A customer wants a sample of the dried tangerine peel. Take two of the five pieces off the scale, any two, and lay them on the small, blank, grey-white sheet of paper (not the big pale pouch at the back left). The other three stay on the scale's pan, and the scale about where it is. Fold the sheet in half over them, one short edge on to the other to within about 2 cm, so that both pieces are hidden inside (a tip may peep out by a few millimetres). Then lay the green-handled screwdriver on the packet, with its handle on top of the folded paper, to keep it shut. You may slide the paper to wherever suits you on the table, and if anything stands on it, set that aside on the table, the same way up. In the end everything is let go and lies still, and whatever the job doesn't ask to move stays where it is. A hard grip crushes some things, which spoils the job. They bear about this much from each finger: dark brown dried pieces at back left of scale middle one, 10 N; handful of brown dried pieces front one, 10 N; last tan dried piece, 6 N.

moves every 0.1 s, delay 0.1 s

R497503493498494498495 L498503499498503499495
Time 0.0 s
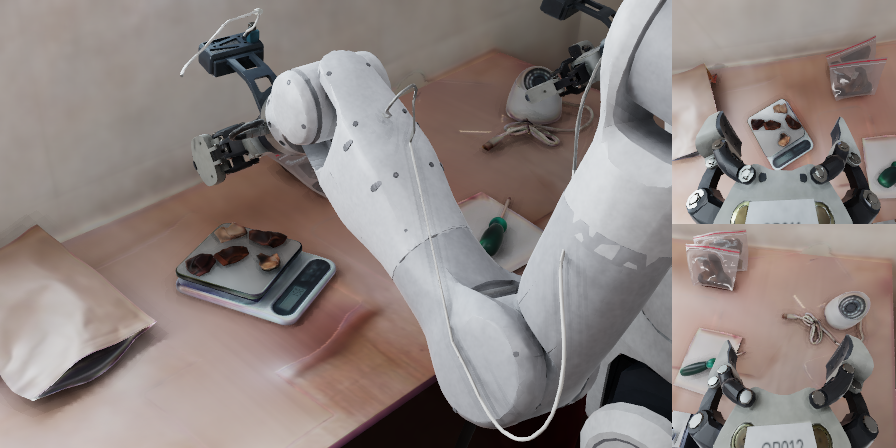C534 R573649560437558551562499579127e663644477 L469642497456562565582499557126e535630393

R494506487496488495495 L497507497496507498495
R494506486497485493491 L493508495495508497492
R493506485497484493493 L492508494494508497494
R492507484497483493490 L491508494494508498490
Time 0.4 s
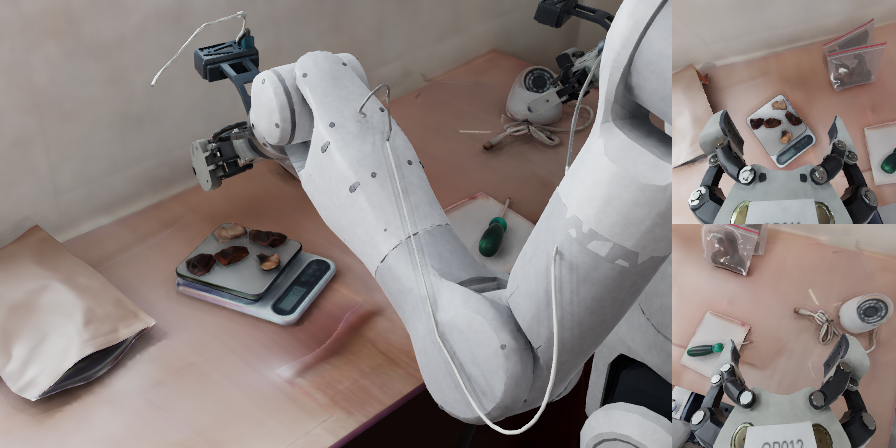C534 R570652554433565536547499588119e664643482 L469645496465567566588499548119e532628393

R492507484497483493493e509492533 L491509495494508498493
R492507485498483492491e511490537 L492509494494508498491
R494508485499483491494 L492508494494509498494
R492508484499483492491 L492509495493509499490
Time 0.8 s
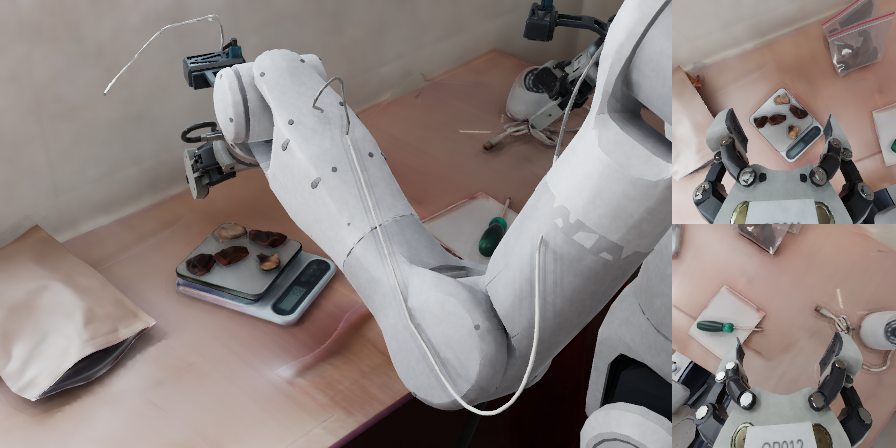C534 R567655546434573516524500597108e666640494 L466649494476573564593499536107e526625393

R492508484499483492493e503486535 L491509495493509499493
R492507484500483491490e504482539 L494510496493509498490
R494508485501483491493 L493510495493509499494
R492508483501483492491 L493509495494509499490e480485500
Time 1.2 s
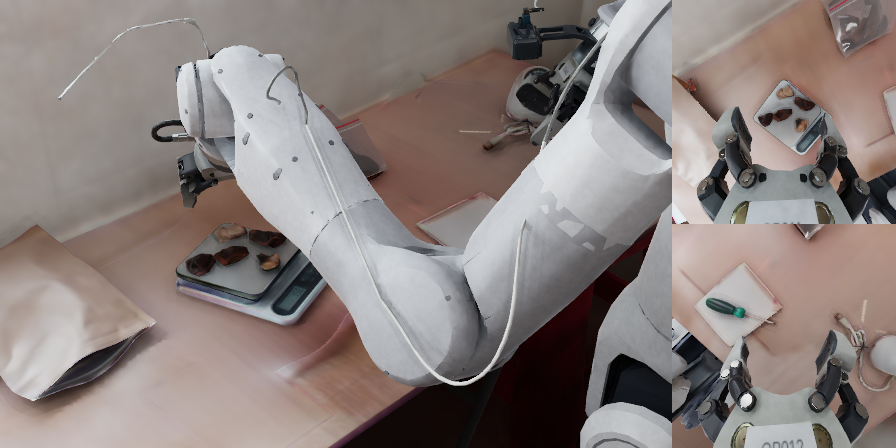C534 R564658539441581499499500600096e666635507 L464653493487580559597500523096e519621395

R492508483501483491494e491484528 L493509494493509499493e480483500
R492507483502483492491e492480532 L492510493492509500490
R494508486503483491494 L493510496493509500494
R493508484503483492491 L493510495493509500491
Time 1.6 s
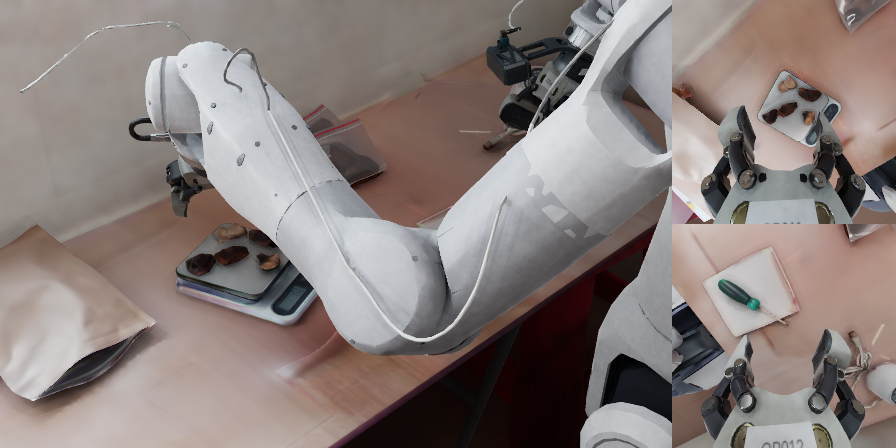C534 R561661531453587487474500597086e662629517 L462656491495585553600500509084e513615397

R492507484503483492493 L494510495493509500494
R493508484504483492490e483475528 L493509495493509501490e483481504
R494508486505483492493e481475525 L493509495493509501493e482479504
R494508485505482492491 L492510492492509502491
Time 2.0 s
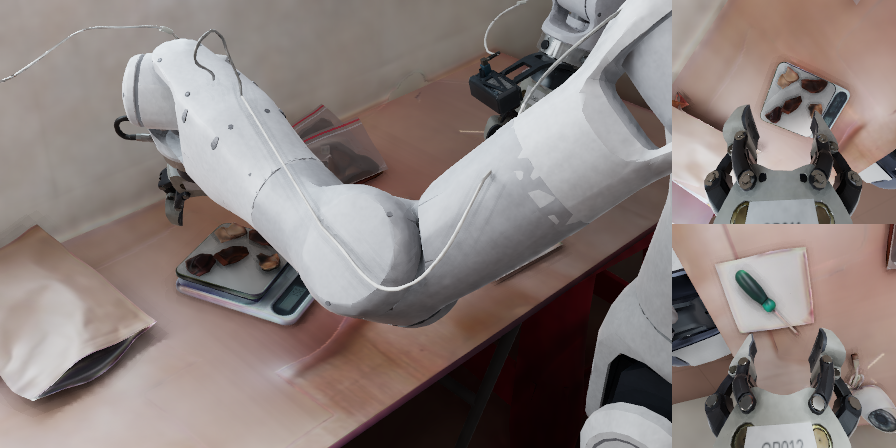C534 R558664523466592481452500588075e655622527 L460660490502589545600500496073e508610400

R493508485505482493494 L494510494493509501494
R492507483505483493491 L494510495493509501490
R492507484506483493494e473478513 L495510497493509501493e489480512
R492507485507483494491 L495510497493510501490e488479512
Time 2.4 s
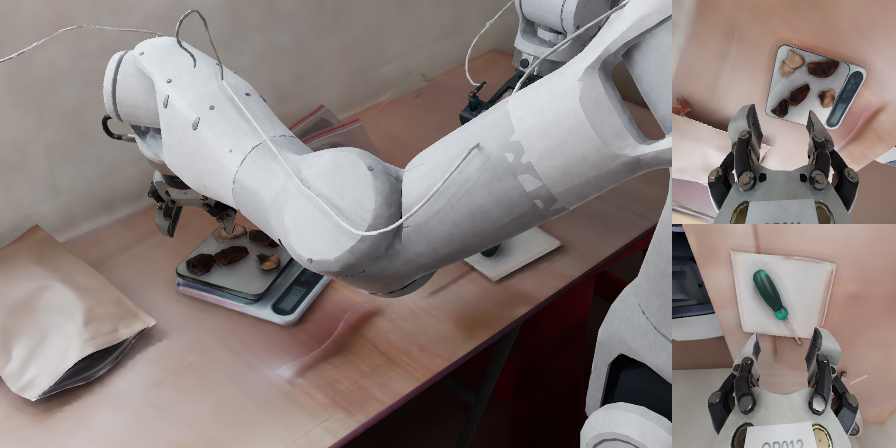C534 R555668516481596481431501573065e645615532 L457664488506593536598500482062e504604405

R493507485507483495493 L491510492492510503494
R496505490504490497500e483483507 L494506495495505502500
R496504492504491497493e484483506 L498504499497504501494
R497504494505489496494 L497505498497506501494e491480506
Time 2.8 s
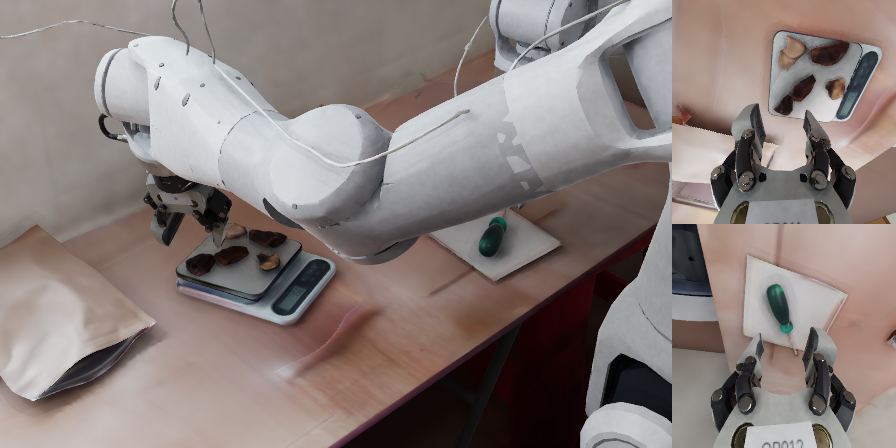C534 R553670511490598485419500558056e636609535 L455667486507596528596501472054e501598409

R496504490504489497500 L496506496496506502500
R497503495503494498500 L493504492495503503500
R498503496503495499494e489482505 L496503495496503501493
R497503495503495499494e488478507 L497503497497503501493e494482507
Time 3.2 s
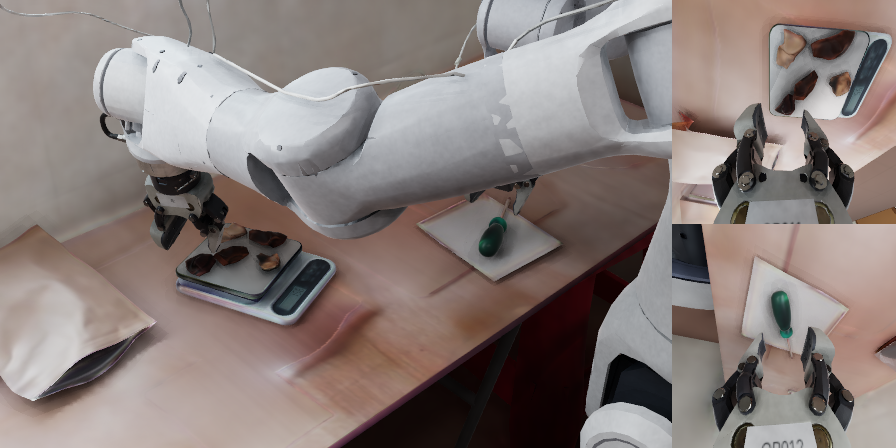C534 R552671508495599489412501548051e631606535 L455669486508597524594501466048e499592411

R498502497504494498500 L492504492496504503500
R498502496503494498500 L495504494497503502500
R498502495502494498500 L495504494496503502500
R498502495502495499500e488482503 L498503497497503501500
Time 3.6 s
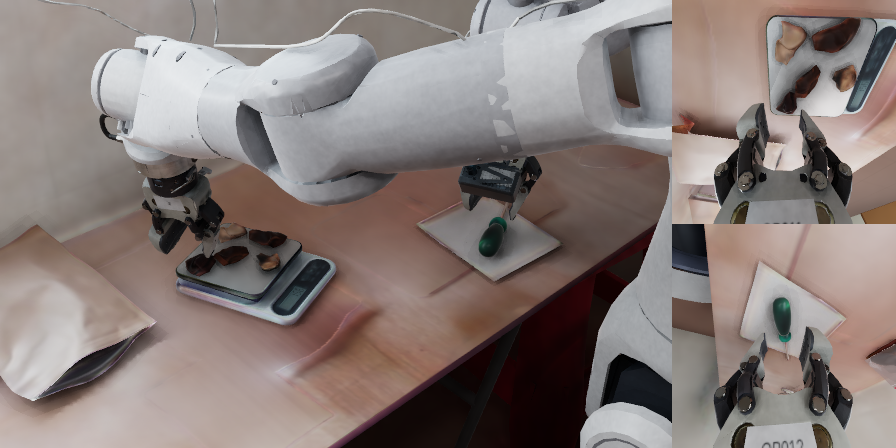C534 R551672506497600492409501541047e626600536 L454670485508597521592501462043e497586414

R499502498e492482504 L497502496497502502500
R500500503 L497501497
hold
hold
